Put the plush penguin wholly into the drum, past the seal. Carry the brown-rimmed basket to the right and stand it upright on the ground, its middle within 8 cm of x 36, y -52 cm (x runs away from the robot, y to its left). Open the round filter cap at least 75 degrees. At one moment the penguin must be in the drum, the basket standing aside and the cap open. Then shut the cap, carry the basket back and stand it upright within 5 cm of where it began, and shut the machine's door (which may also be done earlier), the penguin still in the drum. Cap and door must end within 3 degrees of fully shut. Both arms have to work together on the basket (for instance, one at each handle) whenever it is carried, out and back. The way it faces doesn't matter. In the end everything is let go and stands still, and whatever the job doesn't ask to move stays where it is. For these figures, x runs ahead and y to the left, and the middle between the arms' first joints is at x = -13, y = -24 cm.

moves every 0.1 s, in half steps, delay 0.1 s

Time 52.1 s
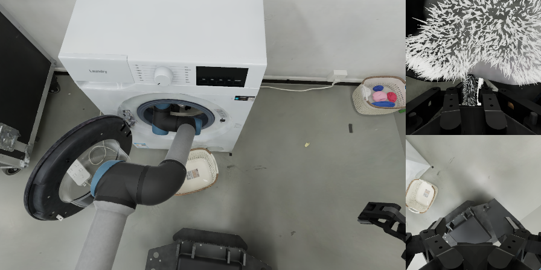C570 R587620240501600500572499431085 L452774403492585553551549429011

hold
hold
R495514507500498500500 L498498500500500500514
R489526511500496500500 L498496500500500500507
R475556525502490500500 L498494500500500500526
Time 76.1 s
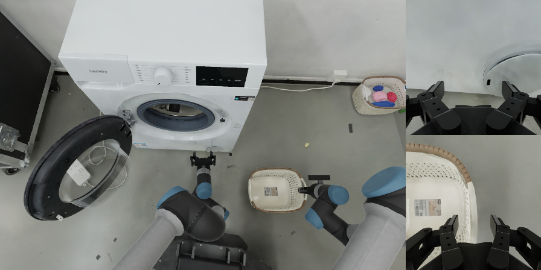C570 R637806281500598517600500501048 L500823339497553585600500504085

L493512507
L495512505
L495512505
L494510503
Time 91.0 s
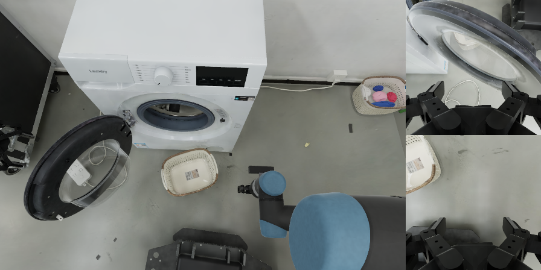C570 R555748273500600500600500495084 L361678297547588499497500400085

L506526497
L506512497
L504504499
L504502499
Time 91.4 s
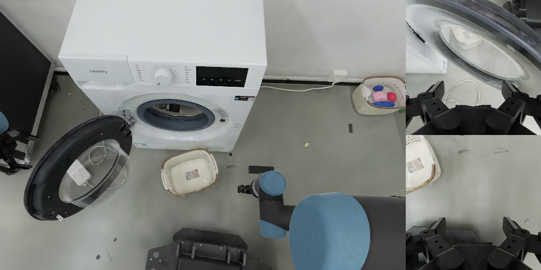C570 R555748273500600500600500495084 L362682297547588499497500400085

L504502499
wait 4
L513500492
L522500487
L530498482
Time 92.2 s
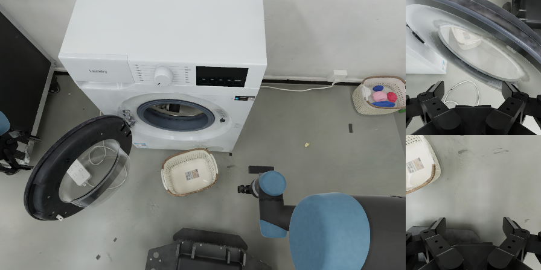C570 R555748273500600500600500495084 L363683296547588498497500400085

L532494482
L534494479502496500500
L534492479
L543492474501486496500
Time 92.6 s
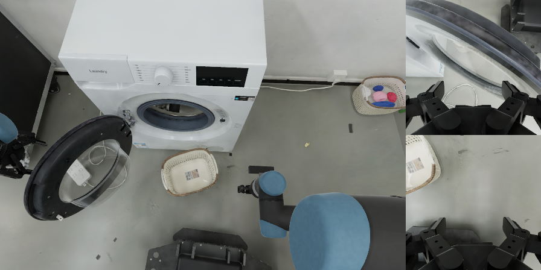C570 R555748273500600500600500495084 L369684292548588499498500400085

L554492467501480494500
L566492463501474492500
L566492463501474494500
L582492463503470492500
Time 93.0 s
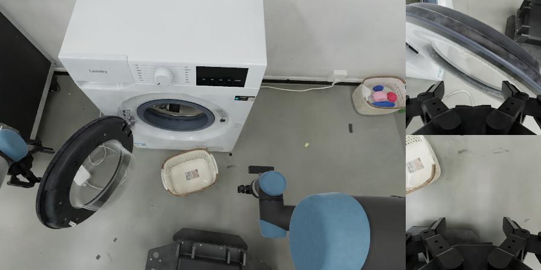C570 R555748273500600500600500495084 L380684285551586506512499401085

L596492461503464492500
L610492465505460489500
L613492471505458489500
L619492482507458489500
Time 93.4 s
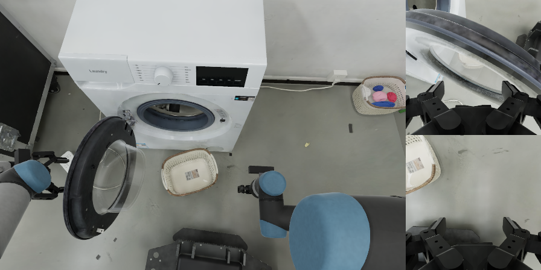C570 R555748273500600500600500495084 L396684279553583518533499405085

L619492488507458489500
L619494500507460491500
L618494509507460491500
L618494521507460491500
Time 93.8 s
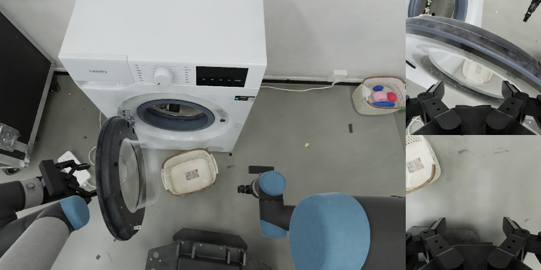C570 R555748273500600500600500495084 L417684278552578535556500417085

L617494527509458491500
L614496537509458491500
L611498544509458491500
L604500555509458493500
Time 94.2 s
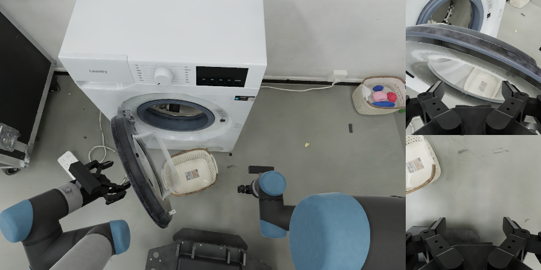C570 R555748273500600500600500495084 L441683284543572554578500437085

L601500561509458493500
L594500570511458494500
L588500573511460494500
L574502573510462497500
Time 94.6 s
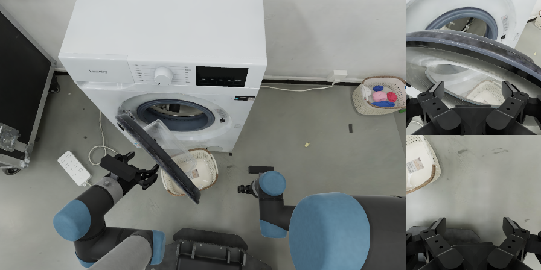C570 R555748273500600500600500495084 L456683295532568567590500457085

L564502574508466497500
L552500570508470497500
L545500567510472497500
L536498562508474499500
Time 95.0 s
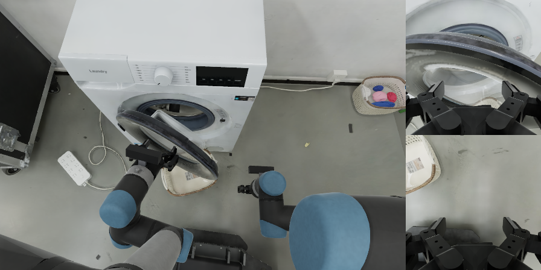C570 R555748273500600500600500495084 L468683309516563576598500479085

L532500562508476499500
L528498557506480499500
L523500551506482499500
L518500548504482499500
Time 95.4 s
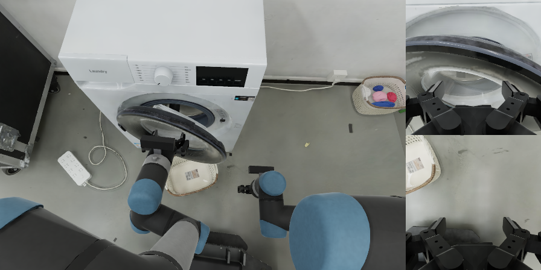C570 R555748273500600500600500495084 L473683318507560580600500491085

L516500546504484499500
L514500543504486499500
L511500539502490500500
L509500537502492500500
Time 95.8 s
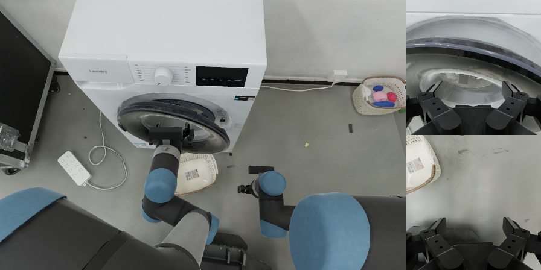C570 R555748273500600500600500495084 L476683326500558582600500500085

L509500535
L506500531500496500500
L506502529500496500500
L503504524
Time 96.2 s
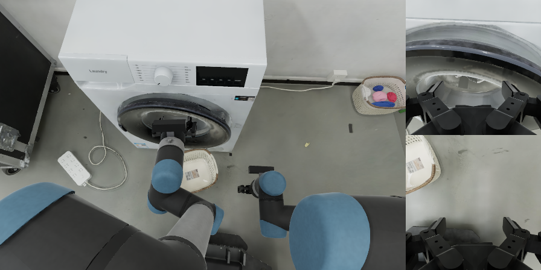C570 R555748273500600500600500495084 L477683332497557582600500504085

L501504520
L500504516500498502500
L498504516
L498506516
